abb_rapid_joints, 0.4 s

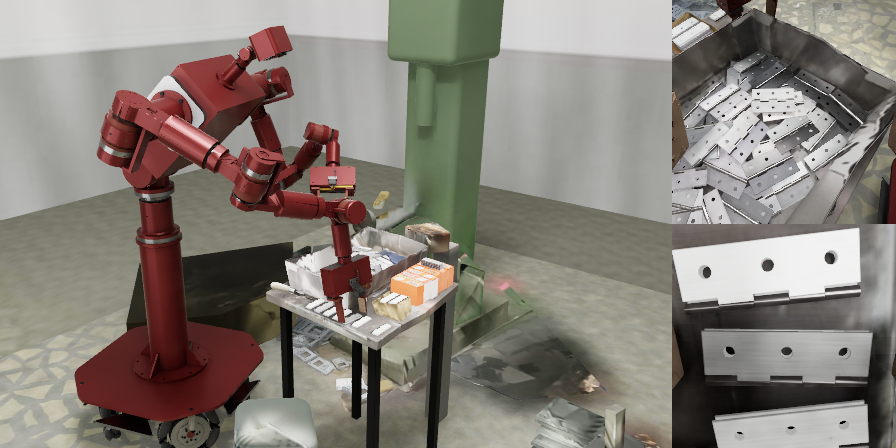R joints 18 92 4 -45 54 72 79, 500 -164 23, 18 -9 -98, -44 -90 0, 74. L joints 27 83 -59 -119 -44 78 23, 337 131 210, 28 -77 -57, -94 -33 -1, 74. Camera 1001 -1681 858, -32 88 -34, 94 34 0
T_ROB_R: MoveAbsJ [18.5,92.5,4.4,-44.8,54.4,72.2,79.2], vmax, fine, tool0;
T_ROB_R: g_MoveTo 73.8;
T_ROB_L: MoveAbsJ [26.6,82.6,-59.0,-118.9,-43.7,78.5,23.3], vmax, fine, tool0;
T_ROB_L: g_MoveTo 73.7;

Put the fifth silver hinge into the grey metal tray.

T_ROB_R: MoveAbsJ [17.9,92.8,4.4,-43.8,54.1,71.5,79.2], vmax, fine, tool0;
T_ROB_R: g_MoveTo 74.0;
T_ROB_L: MoveAbsJ [26.4,82.7,-59.0,-118.6,-43.6,78.5,23.2], vmax, fine, tool0;
T_ROB_L: g_MoveTo 74.0;
